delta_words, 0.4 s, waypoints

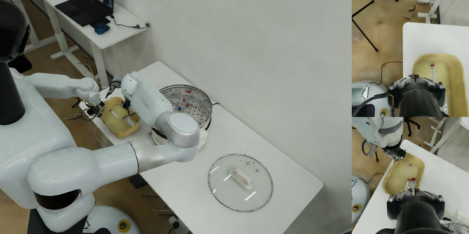R -231 973 903, -25 86 44, 48 -29 83, 10. L -403 1106 948, -6 96 29, 75 -15 64, 4. Camera 1153, 0 76 65, 100 0 0

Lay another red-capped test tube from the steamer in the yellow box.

R left 29 down 102 away 16 tipnear 6 cw 18 tipleft 12 close 10 L right 0 tipaway 0 close 4
